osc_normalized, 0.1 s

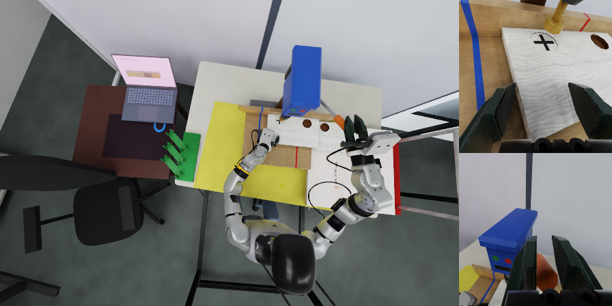R 429 -132 453, 98 21 -5, 21 -97 8, 17. L 453 12 119, 76 -41 -50, -31 -91 28, 60. Camera 234 196 884, 13 2 -99, 12 -99 0

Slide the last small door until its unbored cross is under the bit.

[0.000, 0.000, 0.000, 0.000, 0.000, 0.000, 0.61, 0.000, -0.003, 0.000, 0.007, -0.002, 0.000, -0.49]
